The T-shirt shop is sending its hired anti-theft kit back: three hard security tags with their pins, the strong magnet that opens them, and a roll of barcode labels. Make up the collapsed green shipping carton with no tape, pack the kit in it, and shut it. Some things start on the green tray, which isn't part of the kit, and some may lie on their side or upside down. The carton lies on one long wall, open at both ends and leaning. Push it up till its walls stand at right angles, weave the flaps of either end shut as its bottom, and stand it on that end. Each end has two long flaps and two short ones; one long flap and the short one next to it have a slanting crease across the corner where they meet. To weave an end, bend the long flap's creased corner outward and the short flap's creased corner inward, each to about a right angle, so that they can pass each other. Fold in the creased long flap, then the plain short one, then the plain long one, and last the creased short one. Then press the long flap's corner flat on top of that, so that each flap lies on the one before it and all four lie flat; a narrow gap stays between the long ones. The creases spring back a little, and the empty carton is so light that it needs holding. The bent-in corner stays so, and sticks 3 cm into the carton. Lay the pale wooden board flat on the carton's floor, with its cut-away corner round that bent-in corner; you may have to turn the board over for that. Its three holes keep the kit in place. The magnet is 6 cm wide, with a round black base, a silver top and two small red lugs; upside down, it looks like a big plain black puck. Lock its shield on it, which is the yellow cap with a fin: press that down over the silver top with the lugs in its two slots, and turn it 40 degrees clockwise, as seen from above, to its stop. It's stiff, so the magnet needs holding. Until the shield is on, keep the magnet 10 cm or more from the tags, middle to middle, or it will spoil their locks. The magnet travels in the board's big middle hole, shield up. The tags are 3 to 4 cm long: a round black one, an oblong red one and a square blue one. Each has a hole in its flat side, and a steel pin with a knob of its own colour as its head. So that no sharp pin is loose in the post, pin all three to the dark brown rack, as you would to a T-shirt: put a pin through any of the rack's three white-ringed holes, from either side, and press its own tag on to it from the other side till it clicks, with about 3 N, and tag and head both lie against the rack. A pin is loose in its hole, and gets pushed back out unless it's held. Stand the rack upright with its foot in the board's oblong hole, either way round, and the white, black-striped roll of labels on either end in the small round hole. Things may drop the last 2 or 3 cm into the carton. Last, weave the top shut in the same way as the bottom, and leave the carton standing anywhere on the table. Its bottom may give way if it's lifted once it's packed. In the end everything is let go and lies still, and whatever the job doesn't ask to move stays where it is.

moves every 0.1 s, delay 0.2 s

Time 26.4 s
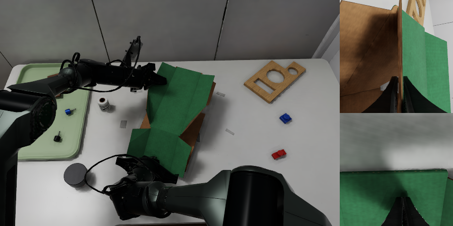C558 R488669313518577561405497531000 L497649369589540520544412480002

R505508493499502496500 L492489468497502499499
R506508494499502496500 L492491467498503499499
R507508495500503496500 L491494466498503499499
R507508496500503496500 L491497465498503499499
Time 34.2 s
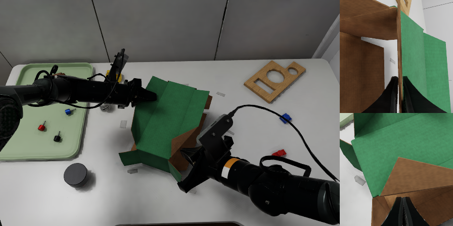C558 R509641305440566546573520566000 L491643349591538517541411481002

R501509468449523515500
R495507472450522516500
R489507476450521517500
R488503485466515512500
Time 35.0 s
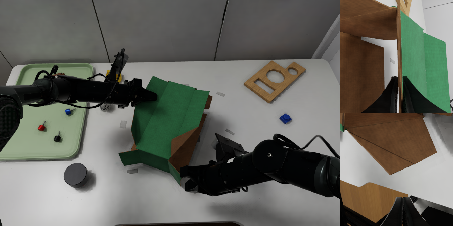C558 R510649289437577503577563495000 L491643349591538517541411481002

R495496503
R496497501
R498498500
hold
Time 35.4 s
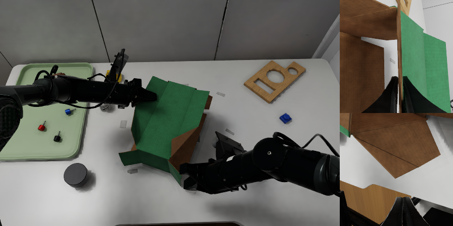C558 R509648290436577504577564494000 L491643349591538517541411481002

hold
hold
hold
hold
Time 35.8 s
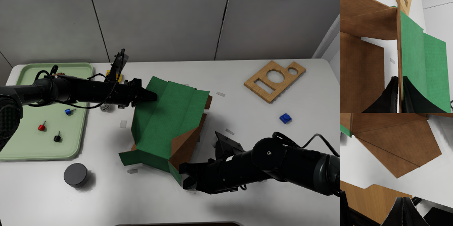C558 R509648290436577504576564494000 L491643349591538517541411481002

R490500502
R480500502501499501500
R478503504
R482506506
R490505505
R496503503
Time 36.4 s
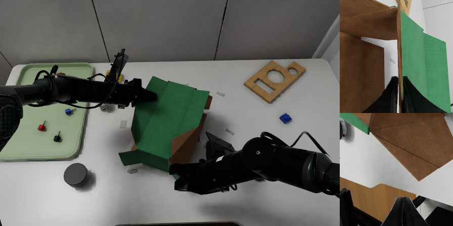C558 R502648290435576502576565494000 L491643349591538517541411481002

R503503505
R508503508
R513503512
R518503515
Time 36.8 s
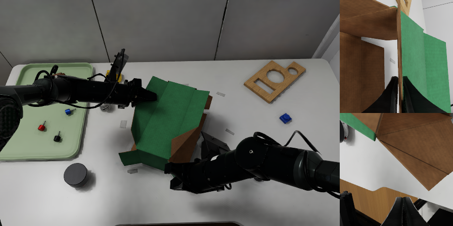C558 R502648291435576503576565494000 L491643349591538517541411481002

R517506516
R515508517
R509512518
R504514518
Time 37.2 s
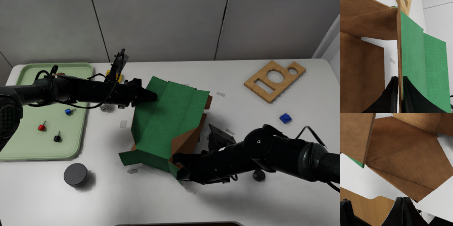C558 R506649297435576505575565493000 L491643349591538517541411481002

R501511512
R500508509
R499507508
R499505506
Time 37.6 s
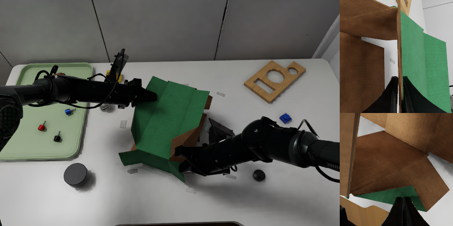C558 R507653302435576504576565494000 L491643349591538517541411481002

R500503503
R508495500
R515488498
R514489497
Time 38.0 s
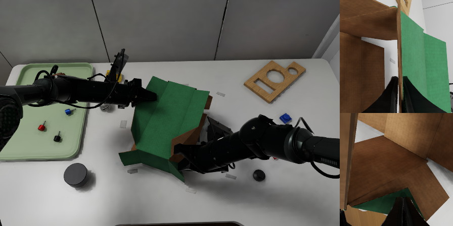C558 R507653303435576504576565494000 L491643349591538517541411481002

R509494495
R505499495
R504501495
R504501495
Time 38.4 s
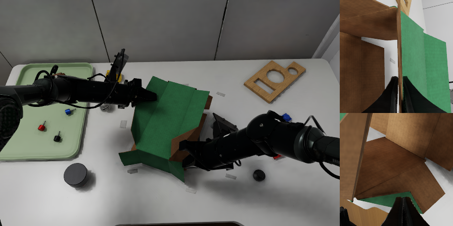C558 R509650304435576505575565494000 L491643349591538517541411481002

R504501496
R503501496
R502501497
R501500498
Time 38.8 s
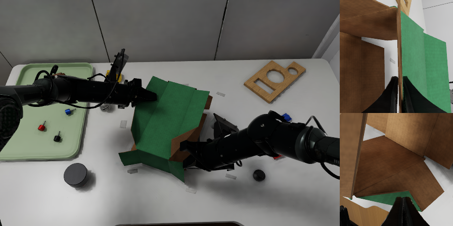C558 R510650303435576504575565494000 L491643349591538517541411481002

hold
hold
hold
hold
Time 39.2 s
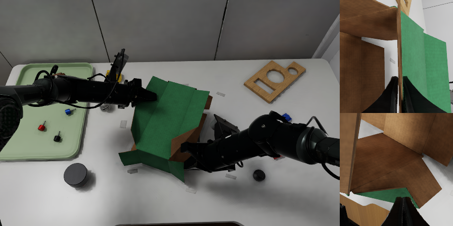C558 R510650303435576503576565495000 L491643349591538517541411481002

R510493510501501502500
R519487519501501503500
R524482525501501505500
R524479529502499505500
R524477531503499506500
R523477530503499505500
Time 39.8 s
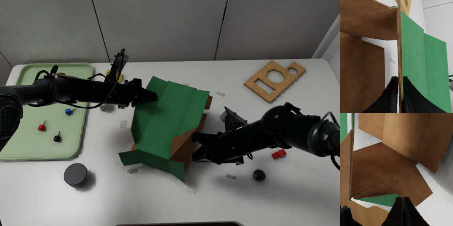C558 R517646309432573505573568492000 L491643349591538517541411481002

R518479532502499505500
R513480535502499505500
R509481536502499506500
R499482537501499505500
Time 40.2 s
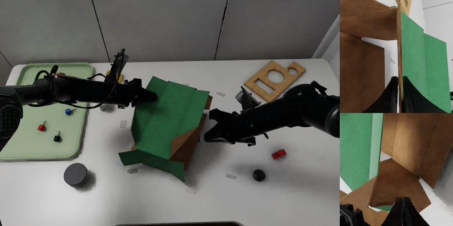C558 R523638320428569507568573493000 L491643349591538517541411481002

R490484538501499505500
R485486535501500504500
R483497523
R481506512
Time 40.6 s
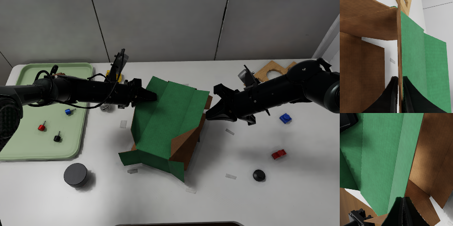C558 R523633333424565508564576494000 L491643349591538517541411481002

R481510506
R483510507
R493517505
R502526502
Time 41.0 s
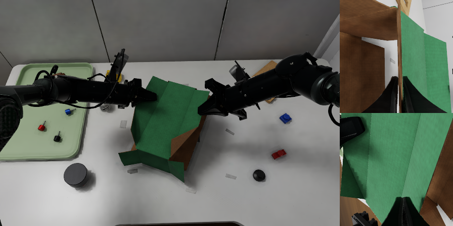C558 R518635334424564506564577494000 L491643349591538517541411481002

R503536500
R500540501
R491538505
R483536509
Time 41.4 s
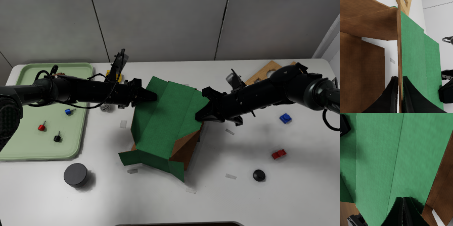C558 R518643332423563506563577494000 L491643349591538517541411481002

R481527510
R482519510
R487511508
R491506507
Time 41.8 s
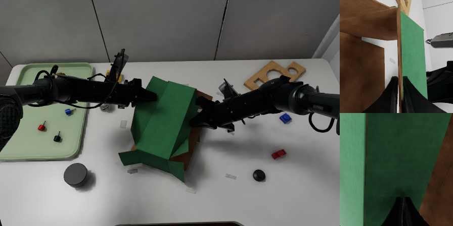C558 R514652334423563507563577493000 L491643349591538517541411481002

R503502504
R512499503
R525500509505499499500
R534500514509497498500
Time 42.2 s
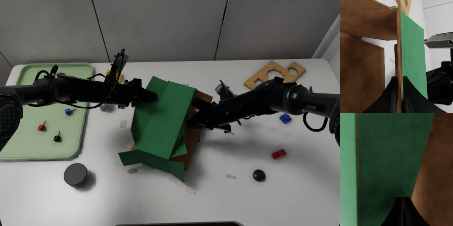C558 R514653334423564507564577493000 L491643349591538517541411481002

R534500515511496498500
R533500520513495497500
R533500524514494497500
R532501527514494497500
